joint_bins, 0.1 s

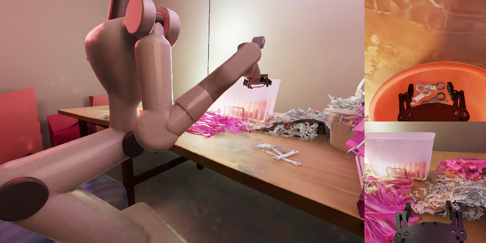R joints -4 10 33 -127 -3 50 52, 461 -310 244, 92 28 -27, 30 -95 2, 70. L joints -86 67 109 -78 32 -54 -49, 391 449 16, 0 0 -100, -34 94 0, 69. Camera -311 -681 244, 66 72 -20, 74 -67 0

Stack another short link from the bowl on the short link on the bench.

128 128 128 128 128 128 128 255 128 128 128 128 128 128 128 213
